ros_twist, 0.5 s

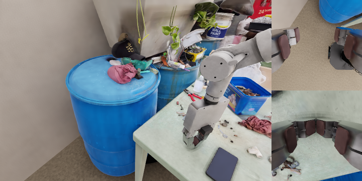R 423 -269 5, 2 0 -100, -33 94 0, 12. L 267 511 272, 30 -2 -96, 0 -100 2, 102. Base. Camera 56 -1 578, 83 0 -56, 0 -100 0

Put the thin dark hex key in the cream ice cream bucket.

right_twist: {linear: {x: 0.007, y: 0.033, z: -0.002}, angular: {x: 0.00, y: 0.00, z: -0.01}}
right_gripper: {position: 0.012}
left_twist: {linear: {x: 0.000, y: 0.000, z: 0.000}, angular: {x: 0.00, y: 0.00, z: 0.00}}
left_gripper: {position: 0.102}
cmd_vel: {linear: {x: 0.000, y: 0.000}, angular: {z: 0.000}}
